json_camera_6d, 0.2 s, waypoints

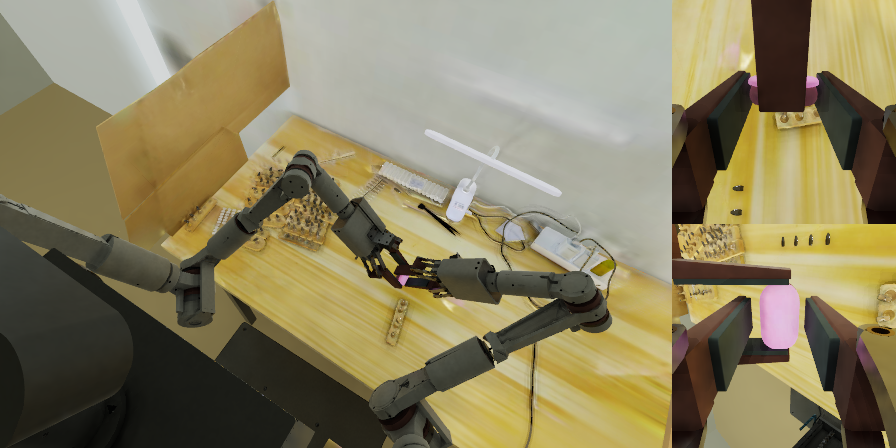R 148 111 762, -61 7 79, 61 68 41, 32. L 137 108 769, 61 68 41, -51 73 -45, 38. Camera 853, 0 -53 -85
{"right": {"position": [0.148, 0.111, 0.762], "rotation": [0.509, -0.731, 0.453, 0.609, 0.679, 0.410], "gripper": 0.032}, "left": {"position": [0.137, 0.108, 0.769], "rotation": [0.604, -0.066, -0.794, -0.514, 0.730, -0.451], "gripper": 0.038}}

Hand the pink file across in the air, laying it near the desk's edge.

{"right": {"position": [0.158, 0.109, 0.752], "rotation": [0.512, -0.732, 0.449, 0.611, 0.678, 0.408], "gripper": 0.034}, "left": {"position": [0.137, 0.108, 0.769], "rotation": [0.604, -0.067, -0.794, -0.513, 0.730, -0.452], "gripper": 0.000}}
